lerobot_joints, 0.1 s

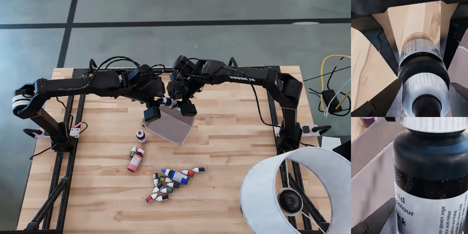R joints -23 112 92 -39 -22 -32, 130 8 141, -17 59 -79, 96 27 -1, 35. L joints 16 92 76 -34 1 8, 119 47 192, 17 -60 -78, -98 -16 -8, 27. Camera -320 -24 1027, 40 2 -91, 0 -100 -2
{"right_j1.pos": -22.8, "right_j2.pos": 112.4, "right_j3.pos": 92.0, "right_j4.pos": -39.1, "right_j5.pos": -22.4, "right_j6.pos": -32.4, "right_grip.pos": 44, "left_j1.pos": 16.5, "left_j2.pos": 92.1, "left_j3.pos": 75.6, "left_j4.pos": -34.4, "left_j5.pos": 0.6, "left_j6.pos": 8.2, "left_grip.pos": 33}

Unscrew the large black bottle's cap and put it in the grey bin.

{"right_j1.pos": -22.8, "right_j2.pos": 112.5, "right_j3.pos": 92.0, "right_j4.pos": -39.0, "right_j5.pos": -22.4, "right_j6.pos": -32.5, "right_grip.pos": 0, "left_j1.pos": 17.0, "left_j2.pos": 92.0, "left_j3.pos": 75.3, "left_j4.pos": -34.1, "left_j5.pos": 1.7, "left_j6.pos": -21.0, "left_grip.pos": 0}
